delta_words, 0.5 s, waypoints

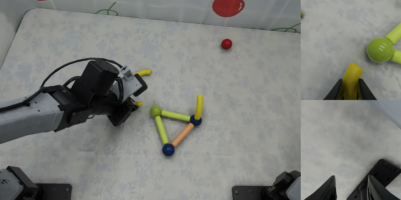R 420 538 143, -4 100 -2, 48 0 -88, 36. L -54 628 266, 54 79 30, 58 -9 -81, 17. Camera 678, 0 91 41, 100 1 0

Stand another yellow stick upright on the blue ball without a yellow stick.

R left 6 up 33 tipaway 14 ccw 19 tipright 8 open 1 L right 9 up 17 near 18 tipnear 21 ccw 22 tipleft 10 close 14
